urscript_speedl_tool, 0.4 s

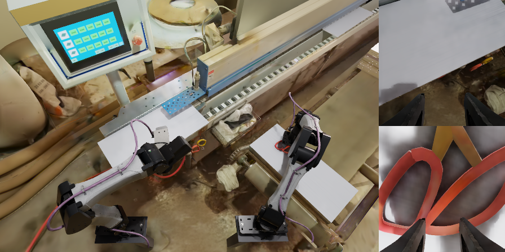R 531 1006 520, 1 100 -10, 89 -5 -44, 30. L -96 751 389, -9 72 69, 98 -7 20, 36. Camera 1123, 0 84 55, 100 0 0

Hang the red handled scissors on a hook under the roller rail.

speedl(in_tool([-0.010, 0.004, 0.002, -0.08, 0.01, -0.69]), a=5) # right
rq_move(169) # right
speedl(in_tool([0.000, 0.000, 0.000, 0.00, 0.00, 0.00]), a=5) # left
rq_move(154) # left
